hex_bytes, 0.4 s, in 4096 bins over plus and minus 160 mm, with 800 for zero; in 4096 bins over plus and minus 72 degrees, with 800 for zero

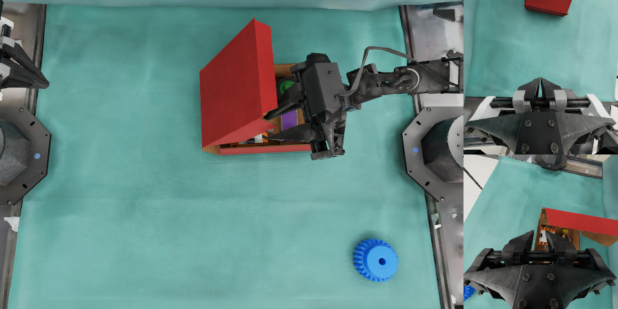R 85 515 162, -75 65 -11, -20 -7 98, 27. L -333 534 249, 55 83 -6, 12 -15 -98, 0. Camera 680, 2 98 21, 100 -2 0

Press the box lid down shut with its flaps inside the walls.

75E81B5FB8007D680FA3D9EA856A01801801804FFF
